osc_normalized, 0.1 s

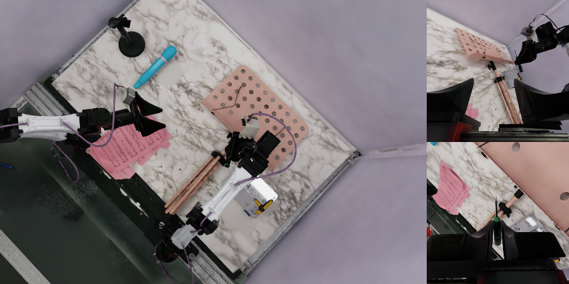R 412 -195 182, 7 57 -82, 62 -67 -41, 14. L 312 62 215, 87 -50 -6, -33 -66 67, 87. Camera 326 -212 1408, 5 6 -100, 71 -71 -1

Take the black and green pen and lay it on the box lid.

[-0.011, -0.110, -0.052, -0.087, -0.047, 0.148, 1.00, 0.003, 0.001, -0.001, -0.004, 0.004, -0.002, -1.00]
